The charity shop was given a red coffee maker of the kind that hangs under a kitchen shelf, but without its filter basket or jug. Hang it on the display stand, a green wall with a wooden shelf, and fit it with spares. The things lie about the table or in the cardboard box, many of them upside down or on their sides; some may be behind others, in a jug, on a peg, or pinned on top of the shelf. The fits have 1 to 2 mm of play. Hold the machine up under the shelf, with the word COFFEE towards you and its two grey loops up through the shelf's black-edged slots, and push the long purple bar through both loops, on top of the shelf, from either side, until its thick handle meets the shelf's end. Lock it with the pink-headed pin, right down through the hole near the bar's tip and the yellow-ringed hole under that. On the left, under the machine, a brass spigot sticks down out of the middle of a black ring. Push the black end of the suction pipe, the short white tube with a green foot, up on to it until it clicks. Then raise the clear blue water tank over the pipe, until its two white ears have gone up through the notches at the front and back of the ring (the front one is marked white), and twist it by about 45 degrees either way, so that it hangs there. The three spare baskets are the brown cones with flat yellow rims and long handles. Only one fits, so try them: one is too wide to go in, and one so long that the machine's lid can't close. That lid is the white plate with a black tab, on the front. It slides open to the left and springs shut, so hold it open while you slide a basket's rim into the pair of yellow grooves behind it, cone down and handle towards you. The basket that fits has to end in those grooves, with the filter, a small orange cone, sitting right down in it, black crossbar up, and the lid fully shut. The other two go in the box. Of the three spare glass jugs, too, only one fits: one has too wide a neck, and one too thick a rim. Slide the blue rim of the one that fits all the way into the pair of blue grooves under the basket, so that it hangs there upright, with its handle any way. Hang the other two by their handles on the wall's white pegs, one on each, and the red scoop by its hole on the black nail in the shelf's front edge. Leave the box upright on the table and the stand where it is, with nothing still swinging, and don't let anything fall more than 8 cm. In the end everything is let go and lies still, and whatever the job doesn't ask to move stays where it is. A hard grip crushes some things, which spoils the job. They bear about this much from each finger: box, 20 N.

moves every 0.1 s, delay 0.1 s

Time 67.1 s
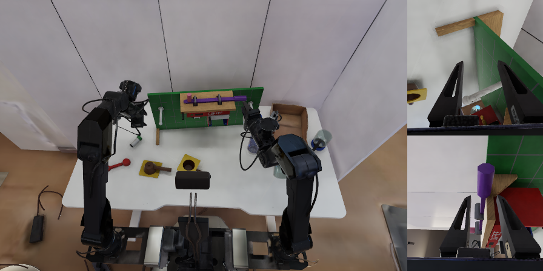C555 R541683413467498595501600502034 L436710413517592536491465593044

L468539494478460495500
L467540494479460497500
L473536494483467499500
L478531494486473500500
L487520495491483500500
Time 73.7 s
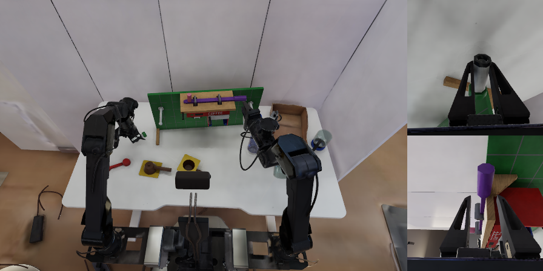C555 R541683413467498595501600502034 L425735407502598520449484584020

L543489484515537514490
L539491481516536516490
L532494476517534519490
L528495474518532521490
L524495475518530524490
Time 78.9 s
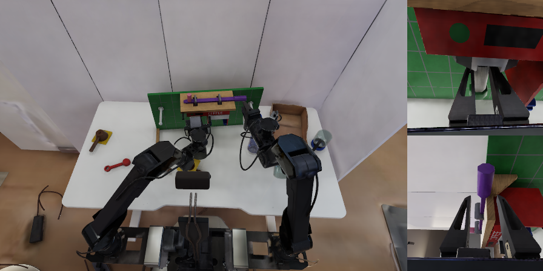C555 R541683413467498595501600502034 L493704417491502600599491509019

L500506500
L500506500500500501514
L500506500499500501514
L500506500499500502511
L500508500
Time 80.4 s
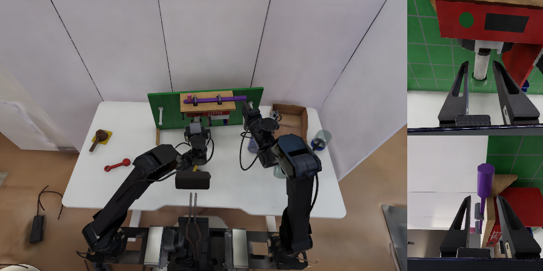C555 R541683413467498595501600502034 L493704410491501600599491509032

L504499487
L502499494
L501499497
L501499498
L501499498
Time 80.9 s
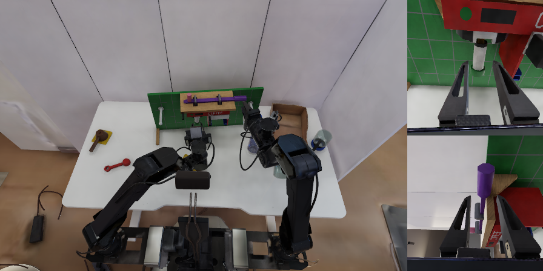C555 R541683413467498595501600502034 L494704406491501600599491509032

L501500498
L501499498
L502500498
hold
hold
hold
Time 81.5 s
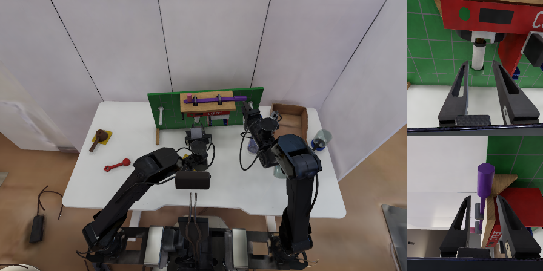C555 R541683413467498595501600502034 L494704405492501600599491508032

hold
R498500495500499496507 L495501500498500502510
R497499489499498493507 L490503500497499505510
R494500469497493484500 L472507498491498513505
R491500451496489474500 L455511496486497520500
R480507440497485470500 L437512494482497522500
R469515438497481469500 L431514492480497522500
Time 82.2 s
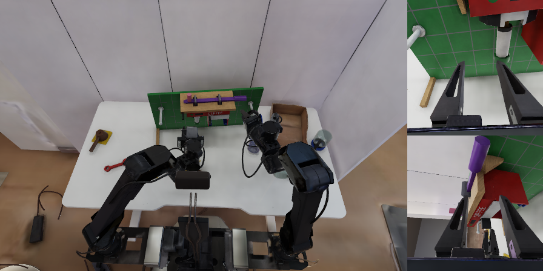C555 R538684400459514590531595500041 L482708403488514598599514510041

R455528447496479470500 L426517491478496519500
R447532456496479472500 L427518492478497516500
R440534464498478474500 L426518492477497512500
R436532469499476475500 L426519492477496508500
R436536471500475475500 L427520491477497505500
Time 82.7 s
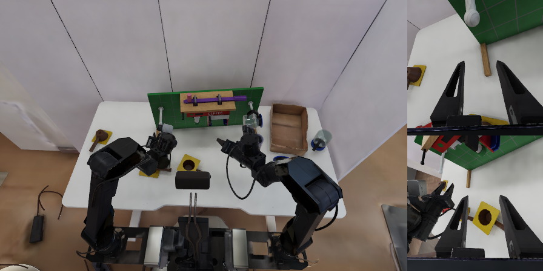C555 R515699377445544571573567516041 L448717399478546586589545500041

R436537471501474475500 L427521490476498503500
R438537472502470474500 L426520489475499500500
R439536474502466474500 L427518490476500497500
R448531485503463475500 L426515496478500493500
R455527495503461477500 L425513501478500491500
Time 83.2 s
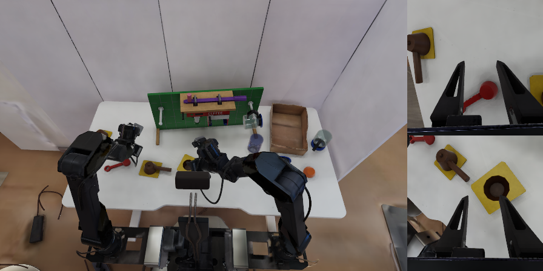C555 R486716364442570542575527561041 L415729394481578559588541475041

R465523508504463481500 L424507510482497489500
R470521515505464484500 L426506515484495486500
R479519516504472488500 L433501516487493487500
R484516514503478492500 L439498514489490488500
R490510508502486495500 L455498509492491490500
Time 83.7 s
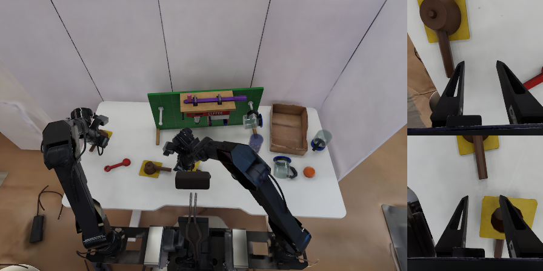C555 R472727366449585512527502596041 L382731398498595532594512469041

R494506505501493498500 L465499506494493492500
R497503502500497499500 L479500501496496495500
R498501502 L487500501499497497500
L495501499
R500502500 L498500501
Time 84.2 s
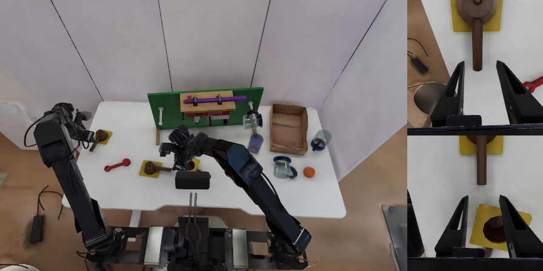C555 R469729368451587508517500598041 L370730400505597525597501477041

R500502500
L500502499
hold
hold
hold
hold
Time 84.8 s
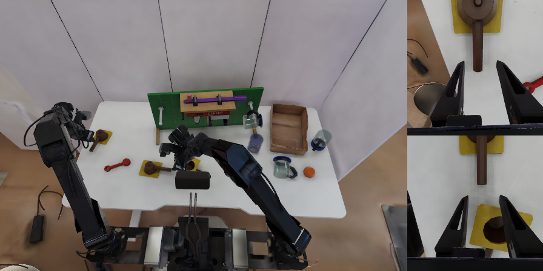C555 R469729368451587508517500598041 L370730400505597525597501477041

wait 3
R498503500
R495506499
R490515499500499501500
R487522500
R487524499
R488521499
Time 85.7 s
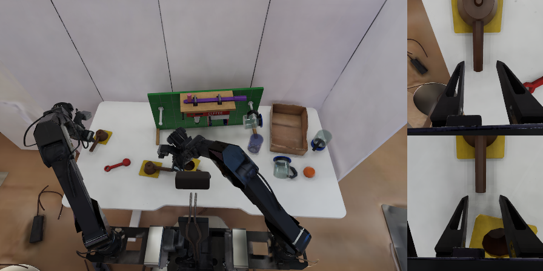C555 R466735369450586508517501598041 L370730400506597525597500477041

R488517501
R489516501
R492512500
R494509499
R495503499501500501460
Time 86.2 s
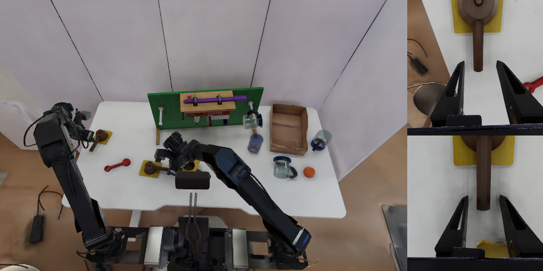C555 R462743369450587507517502599041 L370730400506597525597500477041

R497500499501500501460
R499499499501500500474
R500500498500500499485
R500501498500500499485
R500500499500500500485
